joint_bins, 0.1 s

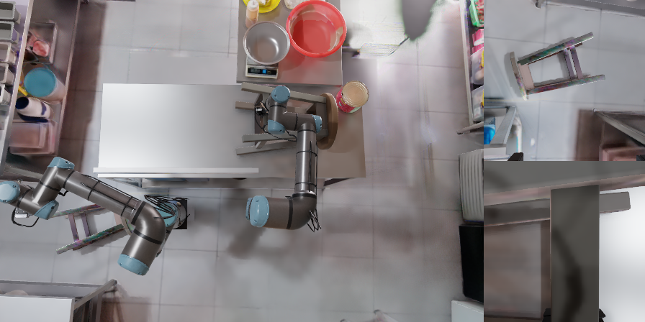R joints 83 -92 103 -100 -84 -7, 482 -192 1062, -1 11 -99, 0 99 11, 30. L joints 153 -96 87 -91 -85 64, 81 808 1217, -1 20 -98, 0 98 20, 88. Camera 3 -3 2736, 15 -4 -99, -1 -100 4

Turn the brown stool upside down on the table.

128 128 126 130 130 128 0 128 128 128 128 128 128 255
